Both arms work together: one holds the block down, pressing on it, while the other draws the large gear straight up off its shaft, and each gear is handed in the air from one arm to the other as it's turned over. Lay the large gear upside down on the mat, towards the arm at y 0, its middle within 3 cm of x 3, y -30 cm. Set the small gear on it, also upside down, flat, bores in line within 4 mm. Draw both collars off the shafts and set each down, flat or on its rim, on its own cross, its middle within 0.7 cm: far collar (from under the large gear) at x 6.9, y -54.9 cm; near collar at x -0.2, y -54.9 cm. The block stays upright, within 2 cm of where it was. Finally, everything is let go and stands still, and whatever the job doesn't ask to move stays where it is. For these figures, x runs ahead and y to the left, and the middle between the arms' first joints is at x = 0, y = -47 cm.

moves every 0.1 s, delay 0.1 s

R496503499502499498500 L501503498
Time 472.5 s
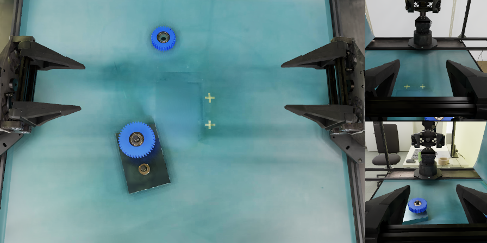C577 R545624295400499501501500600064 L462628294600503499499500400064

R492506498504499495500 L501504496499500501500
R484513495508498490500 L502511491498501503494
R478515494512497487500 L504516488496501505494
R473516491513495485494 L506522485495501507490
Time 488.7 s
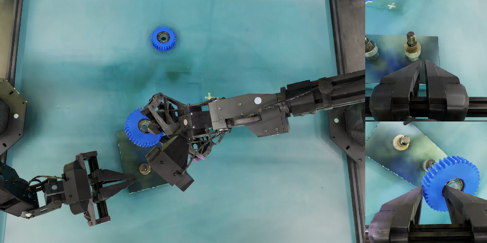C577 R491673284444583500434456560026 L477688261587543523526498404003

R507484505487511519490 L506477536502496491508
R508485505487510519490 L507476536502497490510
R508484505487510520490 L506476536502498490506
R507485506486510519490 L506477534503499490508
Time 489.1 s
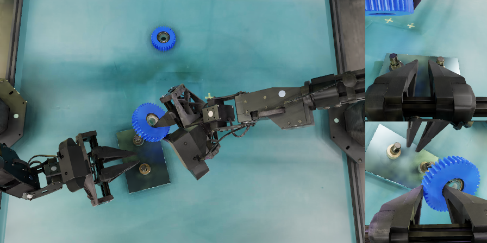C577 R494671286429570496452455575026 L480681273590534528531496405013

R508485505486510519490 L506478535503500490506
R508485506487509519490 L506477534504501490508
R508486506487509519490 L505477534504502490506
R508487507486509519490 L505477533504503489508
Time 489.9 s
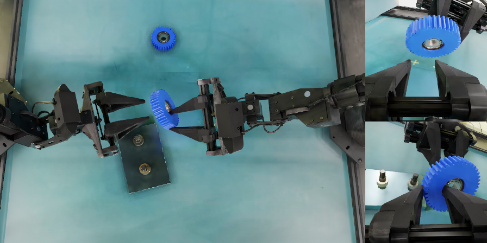C577 R499665290406534499489472595025 L485668297596510527527496404033

R506495501492505511490 L504487514504503494500
R507497500491504511490 L506489510504503495500
R507497498492503511490 L507491510503503496500
R505498498495502508490 L506492507502502497500
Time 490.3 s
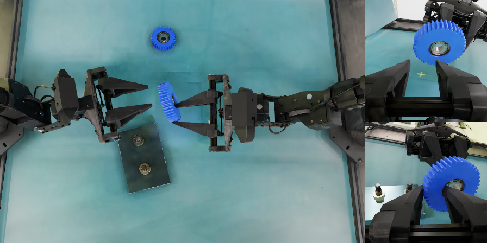C577 R501663293402520503500483599025 L487664303597504524524499403034

R505498497495502507490 L507493503501501498500
R506499497494502507490 L508495501
R506498497494502508490 L509494501
R506498497494501508490 L509495502
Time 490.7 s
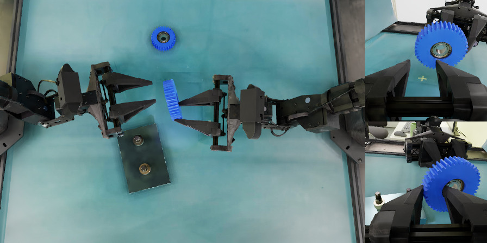C577 R502662294401511506505491599025 L489663304597503523523500403034

R505498496496500506490 L507495502
R506499497496501506490 L507496501
R506498497495501508490 L507495502
R505499496496500506490 L506496501
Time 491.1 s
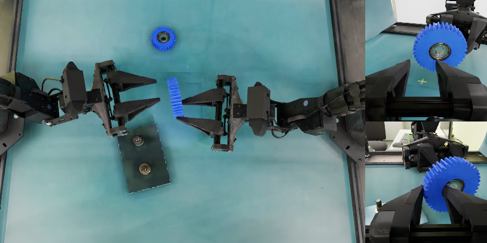C577 R503661295400504509509498600025 L491662305597502523523499403034

R504500495499499503490 L503497501
R503501495 L502497500
R503500495 L501497500
R503500494 L502497500
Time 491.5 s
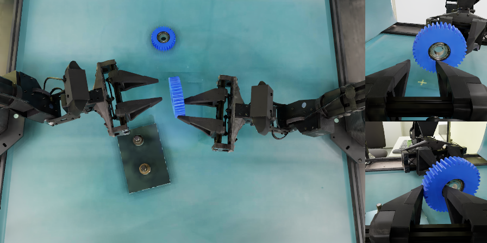C577 R503661295400500510510501600025 L492662305597502522523499403034

R503501495 L502497500
R502500495
R501500498 L501497500
hold
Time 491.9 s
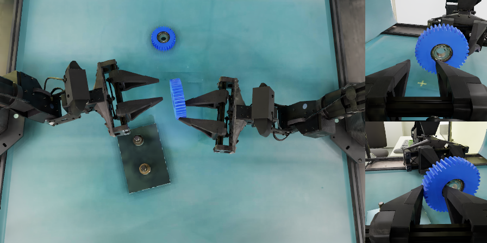C577 R504661294400500509509501600025 L492662305597502522523499403034

hold
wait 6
L506500501
L511499502
L509501503
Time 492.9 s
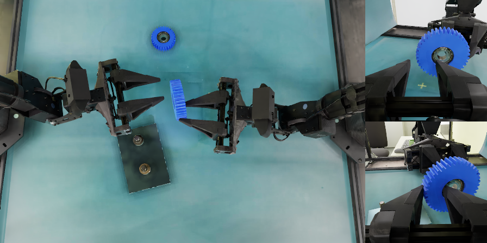C577 R504661294400500508508500600025 L493661305597501522522500403034

L508503502
L508503502
L508504501
L508504502
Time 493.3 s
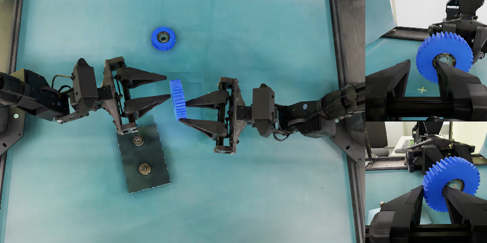C577 R504661294400500508508500600025 L496660306597500523523500403034

L508503501
L506502501
L504504501
L504503501
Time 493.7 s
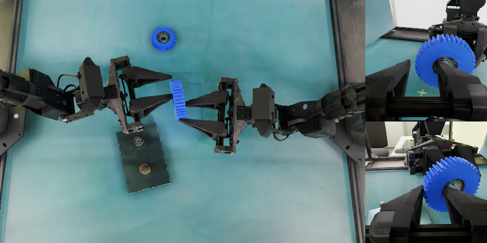C577 R504661294400500508508500600025 L499661307597500523523500403034

L503503501
L502503500
L501503500
L501503499
L500503500
L500503500
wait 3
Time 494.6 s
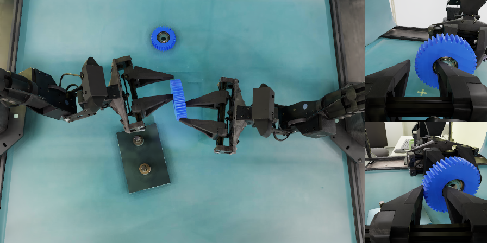C577 R504661294400500508508501600025 L500661307597501522522500403034

hold
L500501500500500500465
L500501500500500500465
L499500501500500499478
L500500500500500499478
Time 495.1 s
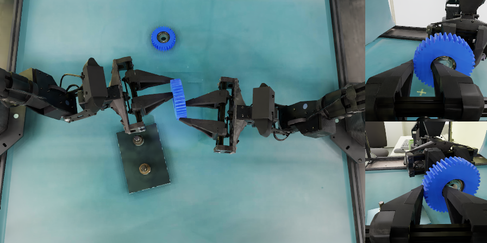C577 R504662294400500509509501600025 L500661306598501522522500402023

L499500501500500500478
hold
hold
R500499499500500500540
R500500499500500500540
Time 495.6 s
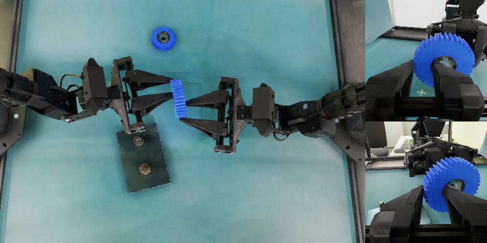C577 R504661294400500509509501600028 L500662307598501522522500402023

R500501499500500500533
R500503500500500499513 L500499498
R500503500 L500499497
R500503501 L500499497
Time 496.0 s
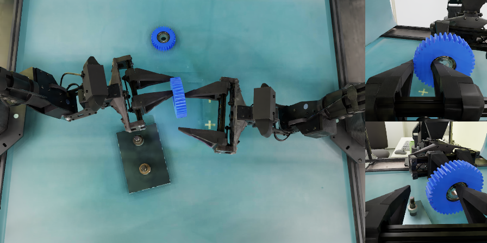C577 R504661293400500508508501600063 L500662307597501523523500403023

R500502501 L500499497
L500498498
R504502502 L497498498
R508502502 L494499497
R513503508500501497500 L489502497500501503490
R515503512500501494500 L485503497499501506490
R510507520499503488500 L483508499498502512490
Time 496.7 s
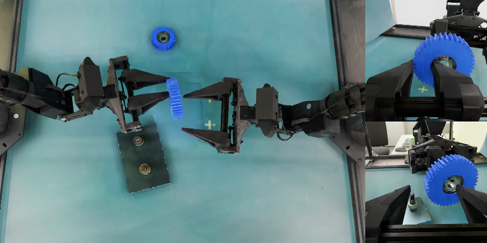C577 R506662294400502508508500600063 L497662307598503522522500402023

R503511528499505483500 L482513500498502517490
R499514531498505479500 L482516502498503521490
R496512532498505479500 L481516505497503522490
R494510532498505479500 L481517506497502523490
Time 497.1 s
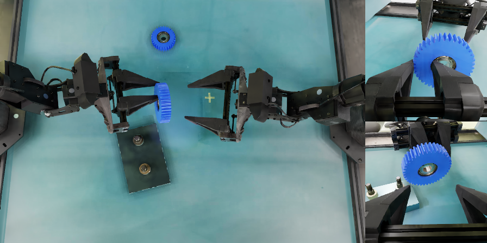C577 R508666302404524512512499599063 L491665306596523518518501402023

R494510531497505479500 L481518505497502523490
R494509531496505479500 L481518505496502523490
R494509531496505479500 L483516505496502522490
R493508532495505480500 L485514506496501522490
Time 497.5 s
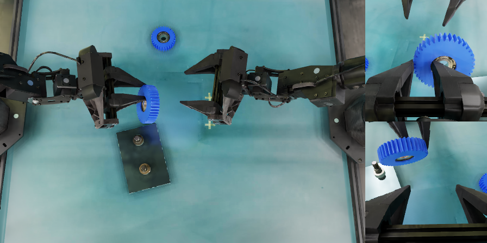C577 R506671311414549515516499599063 L483672307586550513514502401023

R493509531495506480500 L486512506495500521490
R494511532495506479500 L486511506495499521490
R494510532495506479500 L485511505496498521490
R494511531492507480500 L486511506496498521490
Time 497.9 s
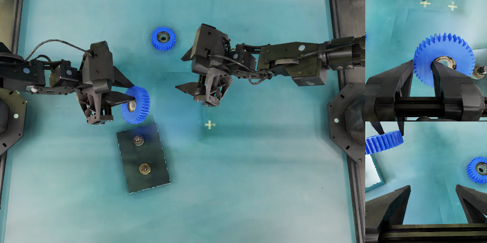C577 R504675321431571516521499598063 L476678308569572510513500401023

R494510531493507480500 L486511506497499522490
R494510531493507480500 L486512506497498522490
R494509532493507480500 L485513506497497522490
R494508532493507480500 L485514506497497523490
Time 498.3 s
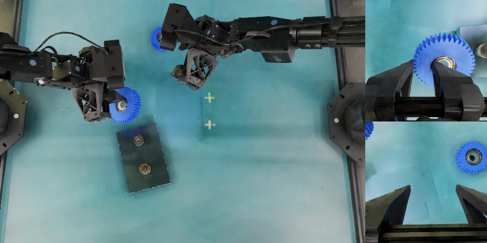C577 R502680330453587513527500596063 L469682309548588508515501401023

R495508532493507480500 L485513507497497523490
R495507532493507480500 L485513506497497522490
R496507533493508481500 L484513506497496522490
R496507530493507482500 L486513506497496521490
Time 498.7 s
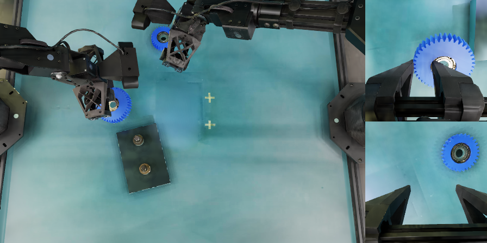C577 R500685339478597507534501594063 L463687310522597506517502401023

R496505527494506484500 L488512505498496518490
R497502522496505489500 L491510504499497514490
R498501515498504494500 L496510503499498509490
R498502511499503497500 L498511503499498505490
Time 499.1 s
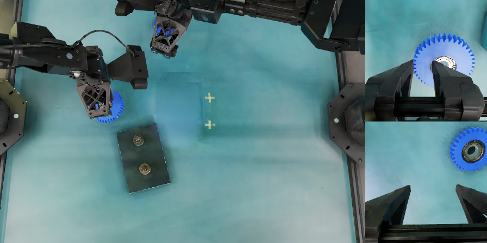C577 R499689346497600501538500592063 L458691311502600504519504402023

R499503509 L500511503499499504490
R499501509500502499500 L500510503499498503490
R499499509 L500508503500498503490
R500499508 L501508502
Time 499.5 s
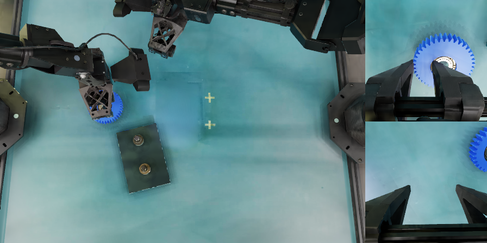C577 R498693347501600500539500592063 L457694311498600503519504402023

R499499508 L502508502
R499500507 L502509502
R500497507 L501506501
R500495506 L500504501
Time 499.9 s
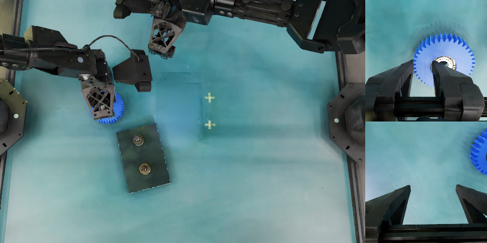C577 R498695348501600500539499592063 L458696312498600504520504402023

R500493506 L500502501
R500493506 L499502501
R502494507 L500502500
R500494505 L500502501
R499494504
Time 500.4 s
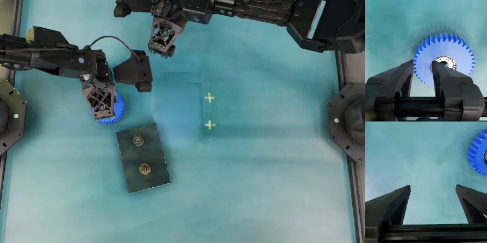C577 R498695349501600500540499592063 L458697312497600504520504402023

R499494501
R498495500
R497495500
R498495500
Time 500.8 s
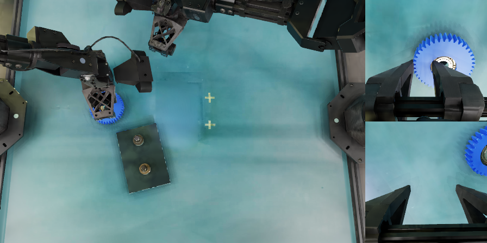C577 R498695349501600500540499591063 L457697312496600504520504402023

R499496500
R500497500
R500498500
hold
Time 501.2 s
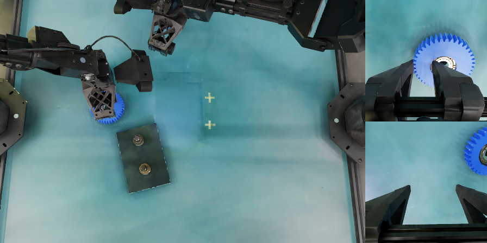C577 R498694349500600500541499591063 L458697312496600504521504402023

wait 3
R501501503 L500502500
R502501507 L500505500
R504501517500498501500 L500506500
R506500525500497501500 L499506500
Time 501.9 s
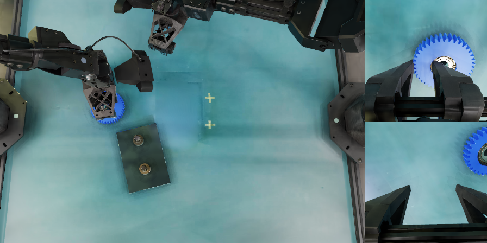C577 R498694350500600501540499592063 L458698312497600504521504402023

R508502531500498501500 L498505499
R507503529500498501500 L497505500
R506506523 L497504499
R506509518499498499500 L497504500
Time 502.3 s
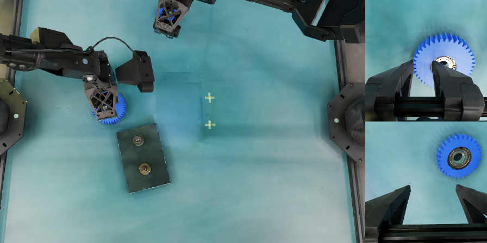C577 R501691360497600502537499593063 L458699312497600504521504402023

R504509514 L497503500
R504510512 L497504499
R504510511499499499500 L497504499
R503510509 L496504499
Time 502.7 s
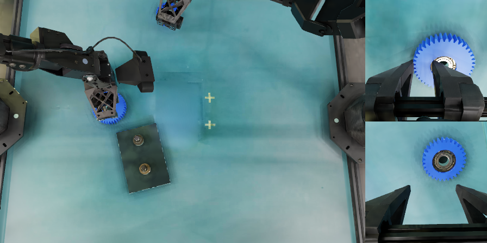C577 R502691365497600502536499593063 L459699312498600504521504402023

R503510506 L496503499
R503510506499498499500 L496504500
R503509507 L496504499
R502509506 L496504499
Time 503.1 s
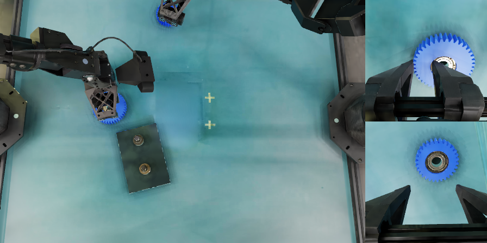C577 R502691368497600502534499594063 L459699312498600504521504402023

R501508505 L496504499
R502510502 L496503499
R502510501 L496503499
R502510501 L496503499
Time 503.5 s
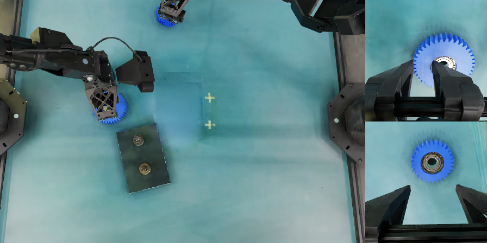C577 R502691369496600503534499594063 L459699312498600504521504402023

R502510500 L497503499
R501507500 L496503499
R501504501 L497503499
R500502501 L496503499
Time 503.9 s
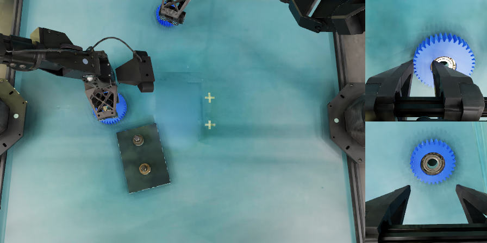C577 R503693369497600502534499594063 L459699312498600504521504402023

L496503500
L496503499
L496503499
L497503499
L496503500
R499506499 L497503499
R498512499 L496503500
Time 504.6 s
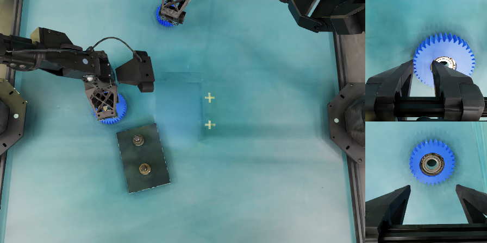C577 R503694369498600502534499594063 L459699312498600504521504402023

R496515499 L496503499
R496514499 L496504499
R496509499 L496503499
R495506498 L497503499
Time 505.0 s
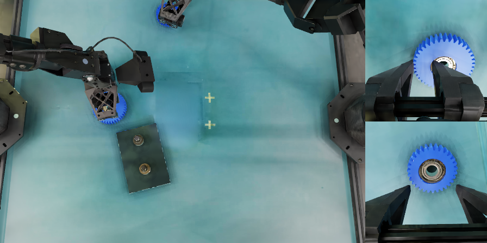C577 R502698370498600501534499594063 L459699312498600504521504402023

R494505499 L496503499
R494506499 L497503499
R493504499 L496503499
R493504499 L496504500
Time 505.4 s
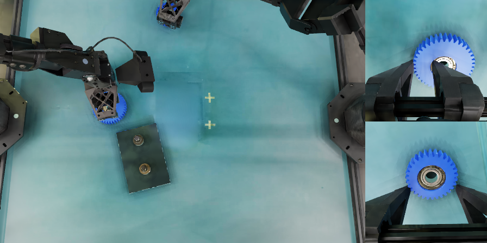C577 R501701371498600501534499594063 L459699312498600504521504402023

R493502498 L496504499
R495501497 L496503499
R496499497 L495503500
R497499497 L496503499
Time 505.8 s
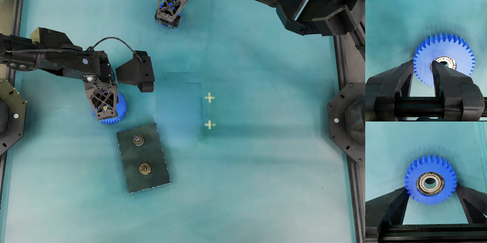C577 R500701371498600501534499594063 L459699312498600504521504402023

R497500496 L496503499
R497499497 L496503499
R498500497 L497503499
R498500496 L496504499
R498500496 L496503499
R498500497 L496503499
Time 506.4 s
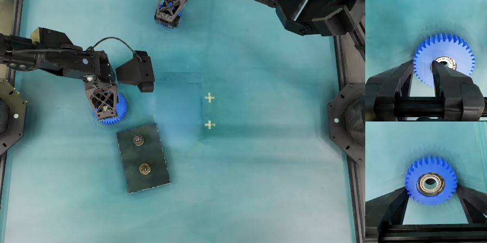C577 R500701371498600501534499594063 L459699312498600504521504402023

L496504499
L496503499
L496503500
L496503500
L496504499
L496504499
L496503500
L497503499
L496504500
L496503500
L496503499
R500499501500500500460 L496504499499500501514
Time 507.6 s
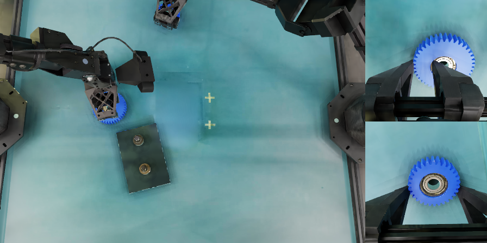C577 R499701370498600501534499594063 L459699312498600504521504402023

R500499500500500500460 L496503500499500501511
R500499501500500500460 L495503500500500501508
R500500501500500500460 L497503497
R500500501500500500460 L498503497
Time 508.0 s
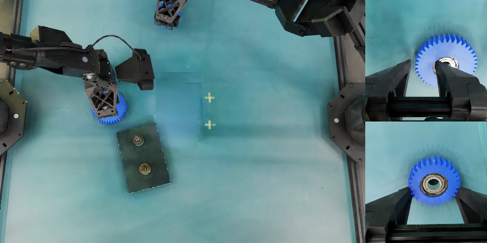C577 R499701370498600501534500594054 L459699313498600504522504403032

L497503497
R500496500 L498500497
R500491500 L499496497
R500483497501498502490 L501491497
R499475494503497505490 L503484496
R499472484506494510490 L510479496501503493500
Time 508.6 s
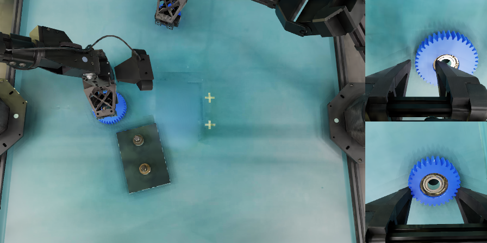C577 R500700370498600501533499594054 L457698313496600503522504403032

R497472475509490514490 L516477494502503487500
R497474468511488516490 L518479492503504481500
R498478465512488517490 L516482490503505479500
R500480465512488518490 L516482489503506477500
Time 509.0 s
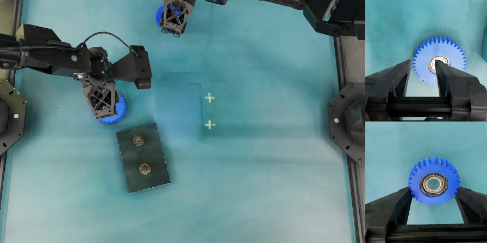C577 R499693362482598511524494597054 L462692312511599506520503402032

R502482466512488517490 L517483488503506476500
R502481467512488517490 L517483488503506476500
R501483467512487517490 L517483488503505476500
R502483466511487518490 L517483489503505476531
